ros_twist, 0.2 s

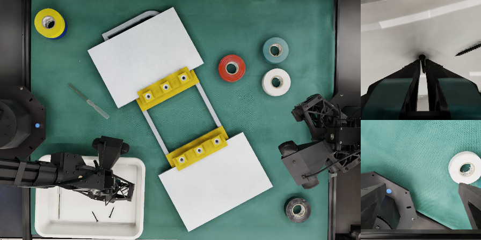R 1 -267 220, -1 6 -100, 83 56 2, 70. L -189 206 17, -34 7 -94, -17 -98 -1, 5. Camera 33 20 884, -2 -2 -100, 2 -100 2

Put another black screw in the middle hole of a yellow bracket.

right_twist: {linear: {x: 0.000, y: 0.000, z: 0.000}, angular: {x: 0.00, y: 0.00, z: 0.00}}
right_gripper: {position: 0.070}
left_twist: {linear: {x: 0.001, y: 0.002, z: -0.001}, angular: {x: 0.00, y: 0.00, z: 0.00}}
left_gripper: {position: 0.000}
